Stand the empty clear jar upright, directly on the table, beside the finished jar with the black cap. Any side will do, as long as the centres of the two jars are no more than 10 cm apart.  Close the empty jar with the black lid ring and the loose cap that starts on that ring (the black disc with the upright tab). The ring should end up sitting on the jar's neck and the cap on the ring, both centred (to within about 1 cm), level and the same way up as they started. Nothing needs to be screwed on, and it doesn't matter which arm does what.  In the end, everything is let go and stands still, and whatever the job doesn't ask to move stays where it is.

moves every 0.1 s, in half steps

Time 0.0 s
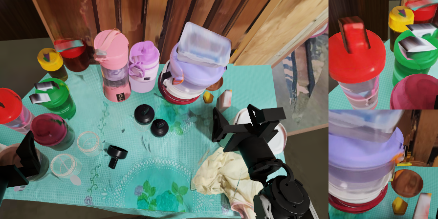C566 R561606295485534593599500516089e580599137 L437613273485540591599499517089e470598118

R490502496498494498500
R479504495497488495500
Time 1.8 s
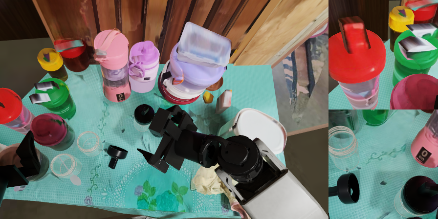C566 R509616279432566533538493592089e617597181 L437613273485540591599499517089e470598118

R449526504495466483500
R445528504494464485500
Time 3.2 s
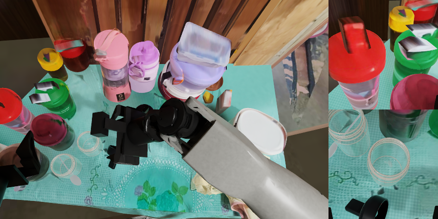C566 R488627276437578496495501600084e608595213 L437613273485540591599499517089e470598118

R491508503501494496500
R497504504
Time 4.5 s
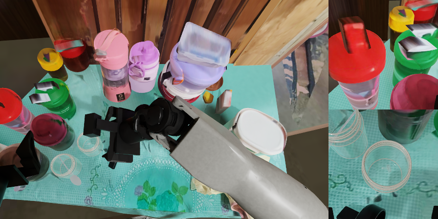C566 R483634278439579495493501600081e603597215 L437613273485540591599499517089e470598118

R469534505
R471528502
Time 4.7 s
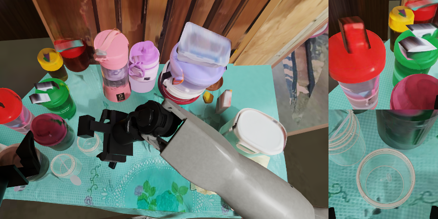C566 R480638277438578494492502600079e600598215 L437613273485540591599499517089e470598118

R471530504
R479526507
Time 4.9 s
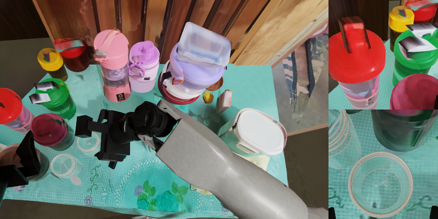C566 R478641278439579495493501600079e598598215 L437613273485540591599499517089e470598118

R476520498
R478518501
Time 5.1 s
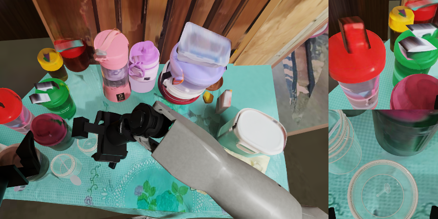C566 R476643278438578495493501600079e596599214 L437613273485540591599499517089e470598118

R480520501
R482516499e475510490
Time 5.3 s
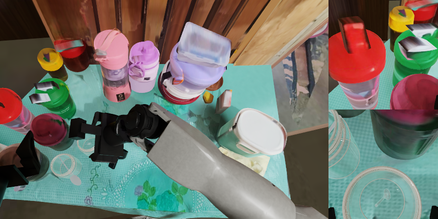C566 R474645278439579495493501600079e594600214 L437613273485540591599499517089e470598118

R490508500e481508489
R488506496
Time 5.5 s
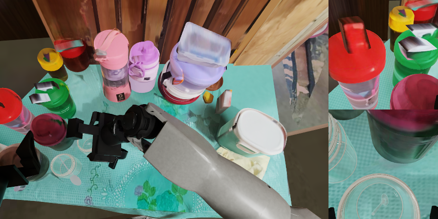C566 R473645278438579495493500600079e592600213 L437613273485540591599499517089e470598118

R491510495
R490514498
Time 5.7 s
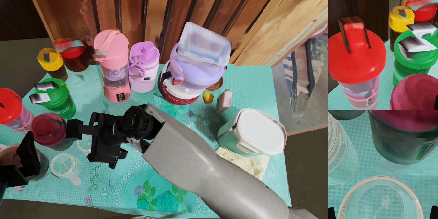C566 R472646278438579495493501600079e591600213 L437613273485540591599499517089e470598118

R488512500
R488510500
